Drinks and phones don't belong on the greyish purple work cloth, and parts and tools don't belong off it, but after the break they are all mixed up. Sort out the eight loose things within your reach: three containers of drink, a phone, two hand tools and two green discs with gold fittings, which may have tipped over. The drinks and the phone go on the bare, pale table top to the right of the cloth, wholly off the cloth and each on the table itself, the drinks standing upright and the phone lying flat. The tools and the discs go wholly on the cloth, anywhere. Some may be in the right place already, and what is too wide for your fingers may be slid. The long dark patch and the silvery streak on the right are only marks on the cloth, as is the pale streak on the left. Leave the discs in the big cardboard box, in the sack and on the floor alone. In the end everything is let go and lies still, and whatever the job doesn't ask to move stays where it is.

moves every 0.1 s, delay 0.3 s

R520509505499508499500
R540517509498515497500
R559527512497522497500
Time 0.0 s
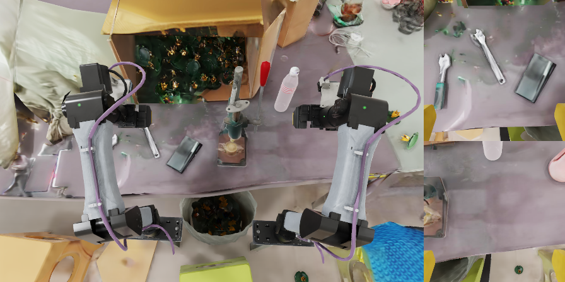C563 R576655351502587549600499497093 L437656354501588547600499498093

R570531514497525497500
R575531515499526497500
R579530515501526497500
R580530515503525496500
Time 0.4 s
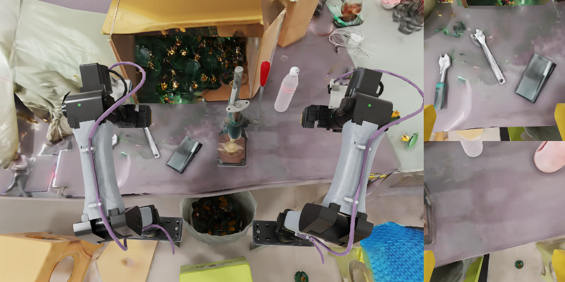C563 R590662352511590543598498480093 L437656354501588547600499498093

R581530515504524496500
R581530515506522495500
R582529515507521494500
R583528515509519493500
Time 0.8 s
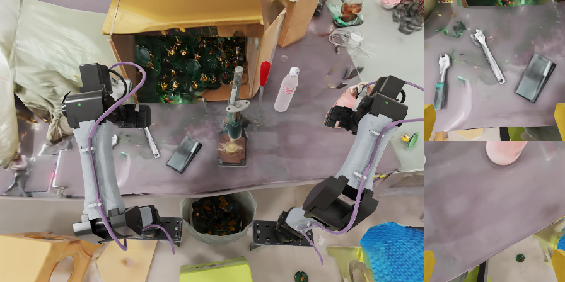C563 R614674354523590536589496455093 L437656354501588547600499498093

R584527515510518492500
R586523516513517490500
R588518518515516488500
R589515520517514486500
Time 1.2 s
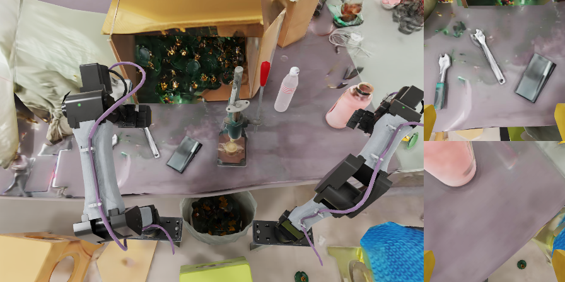C563 R638685356533588534578495438093 L437656354501588547600499498093

R590513521518513485500
R590511521519512484500
R589509521521510483500
R579505520520508483500
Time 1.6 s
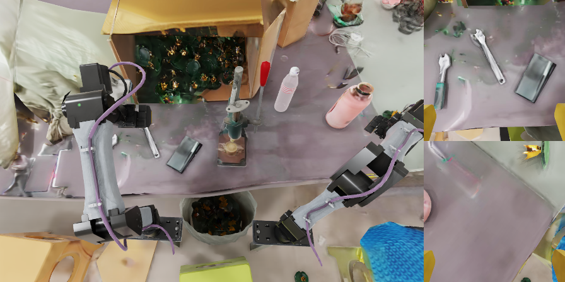C563 R662698358544583535567496426093 L437656354501588547600499498093

R570501519519506483500
R558495519518504484500
R550491519517502485500
R531487516512500489500
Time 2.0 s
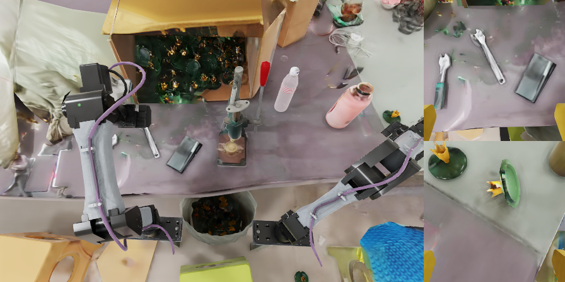C563 R685709359557573538558498419093 L437656354501588547600499498093

R516486514507499493500
R508485512505498495500
R507485511505498495500
R508486509505499496500
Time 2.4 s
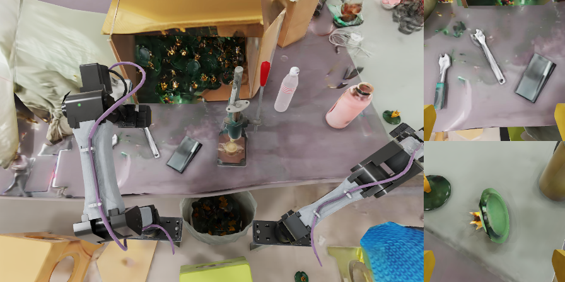C563 R694711361563565542556499417093 L437656354501588547600499498093

R508486508505499496500
R508487508505499496500
R508487508505499496500
R508486509505499496500
R507487508505499496500
R507487508504499496500
R508487508504499496500
R507487508504499496500
R507487508504499496500
R507487508504499496500
R507487508504499496500
R502485506505497495500
R497484504505496495500
R501497507504496496500
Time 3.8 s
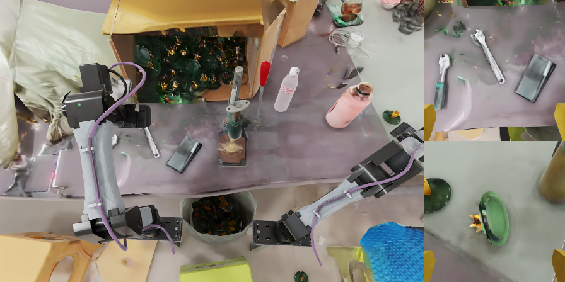C563 R694711361564564543556499417093 L437656354501588547600499498093

R506511510503497498500
R513516514502497498500
R517526516
R517533517
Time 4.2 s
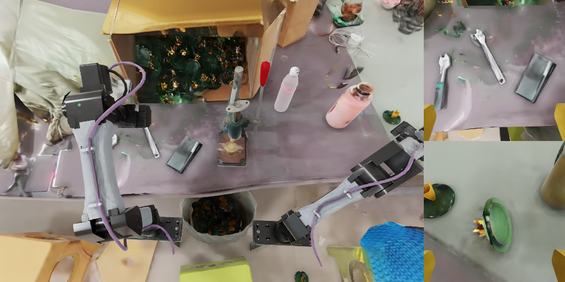C563 R695709363565561546558500418093 L437656354501588547600499498093

R515531516
R512522515
R510516514
R508512513
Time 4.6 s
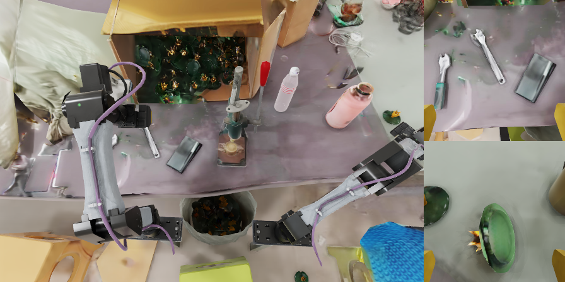C563 R700719366564561546558500419093 L437656354501588547600499498093

R507510513
R505512511
R504512510
R503512509
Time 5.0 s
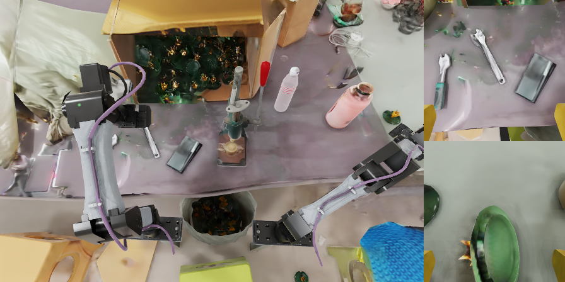C563 R704723369565560547558500419093 L437656354501588547600499498093

R503511509
R502508506500499500500
R501506503500500500500
R500505502
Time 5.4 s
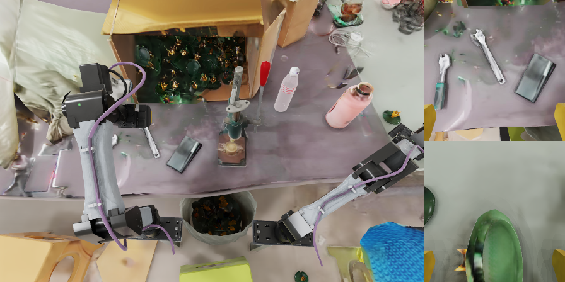C563 R705726370565560547558500419093 L437656354501588547600499498093

R499505502
R499505502
R499505502
R499505502
R499505502
R499505502
R499505502
R500505501
R500504500
hold
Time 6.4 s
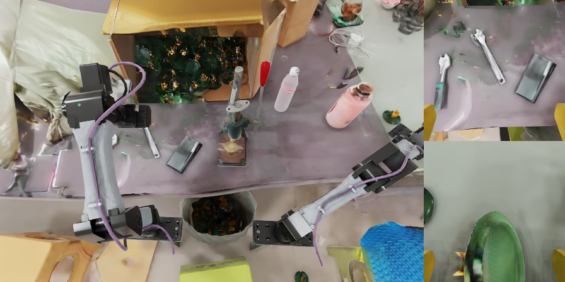C563 R705726371565560547558500419093 L437656354501588547600499498093

hold
R501498500
hold
hold
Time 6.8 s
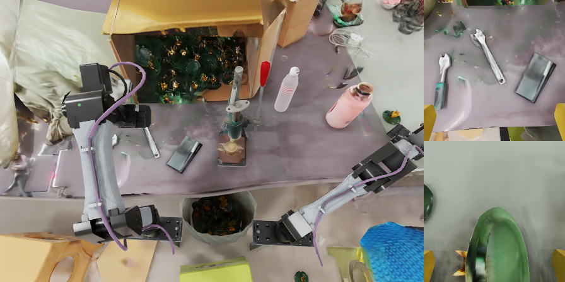C563 R705728371564561547559500419093 L437656354501588547600499498093

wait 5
R501499500500500500460
R501499500500500500460
R501499500500500500460
R500501499499500501460
R500501499499500501460
R499501499499500501460
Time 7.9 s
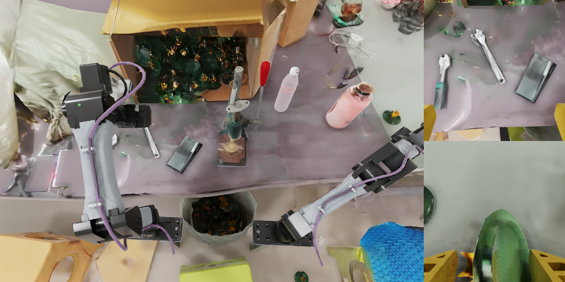C563 R705727371565560547559500419054 L437656354501588547600499498093

R498503498499500501460
R498504498
R498504498
R498504498
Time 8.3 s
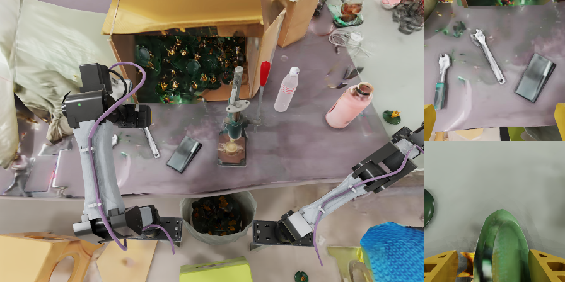C563 R706726371565560547559500419054 L437656354501588547600499498093

R498504498
R498504498
R498504498
R498504498
R498504499
R498503499
R498503499
R498503499
R498504499
R498503499
R499484499
R500465500500500500490
R492445496
R486425493501501498490
R466425482502503497490
R450431475503505495490
R439454469504506494490
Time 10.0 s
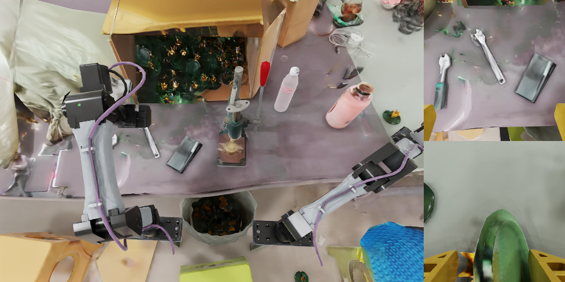C563 R704725370562564545559501419054 L437656354501588547600499498093

R441471470505507492490
R453488474506507492490
R465495478507507491490
R486493489508506489490
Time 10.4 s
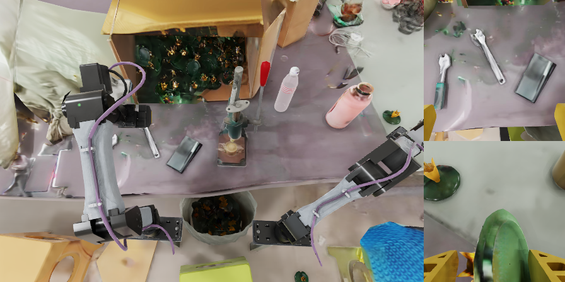C563 R683716361561567542557500418054 L437656354501588547600499498093

R499491496508505489490
R509484503509504489490
R511486504508503490490
R507495502506502493490
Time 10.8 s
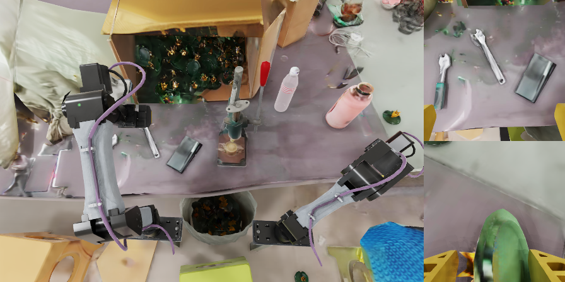C563 R671725354562567540554499416054 L437656354501588547600499498093

R503505500503502496490
R501512498502502498490
R500513497
R500507497501502499490
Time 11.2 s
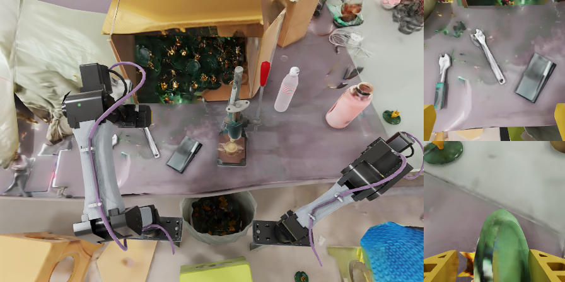C563 R673722356567560543554500416054 L437656354501588547600499498093

R501501498502502498490
R501497498502502498490
R501497498502502498490
R500498498502502498490
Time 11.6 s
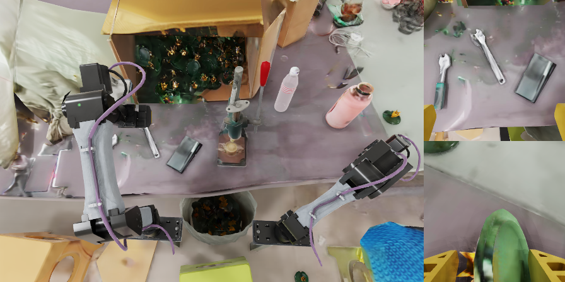C563 R673726355567561542554500416054 L437656354501588547600499498093

R500499498502502499490
R500499497501502499490
R500499498
R500499497
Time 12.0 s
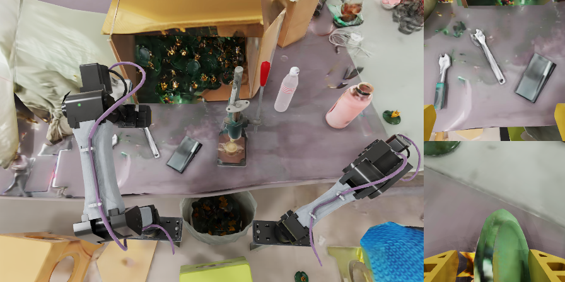C563 R673726356567561543554500416054 L437656354501588547600499498093

R500499498501502499490
R500499497
R500499497
R500499497
R500499498501502499540
R500499498501502499540
R500499498501502499533
R500499498
R500499498
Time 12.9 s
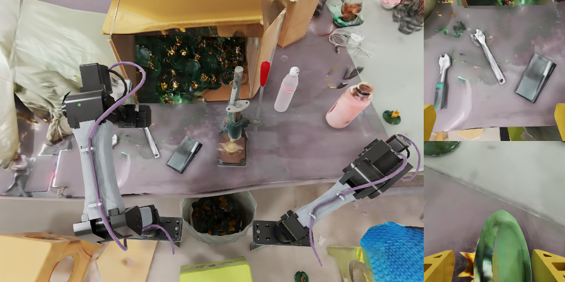C563 R673726355567560542554499416091 L437656354501588547600499498093

hold
hold
hold
hold
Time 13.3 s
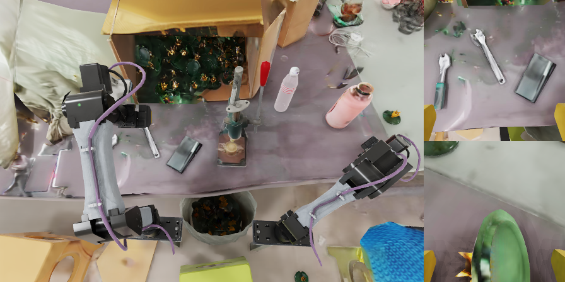C563 R673726355568560542553499415092 L437656354501588547600499498093

R495485497
R491471495500500501500
R488447494
R489423495501500499500
